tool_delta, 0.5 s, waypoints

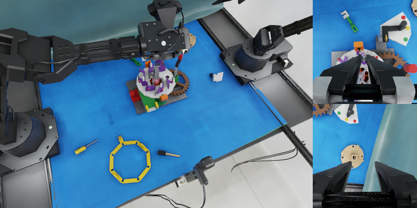R 194 348 588, -57 81 13, -58 -51 64, 39. L 16 458 442, -25 77 58, 95 6 32, 7. Camera 646, 2 89 46, 100 -2 0

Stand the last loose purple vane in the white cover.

R500500500500500500501 L459530492486510504493
